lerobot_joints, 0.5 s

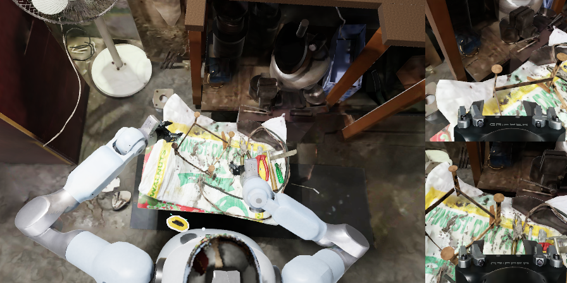R joints -34 51 -22 128 100 -38 81, 432 -77 221, 58 13 -80, 21 -98 -1, 64. L joints 11 -27 33 -102 -65 42 6, 553 195 226, 50 -41 -76, -65 -76 -1, 65. Camera 78 26 1432, 33 1 -94, 7 -100 1
{"right_j1.pos": -33.6, "right_j2.pos": 51.4, "right_j3.pos": -22.4, "right_j4.pos": 127.8, "right_j5.pos": 100.4, "right_j6.pos": -38.2, "right_j7.pos": 81.2, "right_grip.pos": 62, "left_j1.pos": 10.6, "left_j2.pos": -26.5, "left_j3.pos": 32.6, "left_j4.pos": -102.0, "left_j5.pos": -65.3, "left_j6.pos": 42.1, "left_j7.pos": 5.5, "left_grip.pos": 63}

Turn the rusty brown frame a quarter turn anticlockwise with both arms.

{"right_j1.pos": -7.0, "right_j2.pos": 57.7, "right_j3.pos": -52.8, "right_j4.pos": 123.5, "right_j5.pos": 112.8, "right_j6.pos": -14.1, "right_j7.pos": 87.5, "right_grip.pos": 62, "left_j1.pos": -5.1, "left_j2.pos": -38.0, "left_j3.pos": 47.3, "left_j4.pos": -86.7, "left_j5.pos": -61.5, "left_j6.pos": 42.0, "left_j7.pos": 15.4, "left_grip.pos": 61}
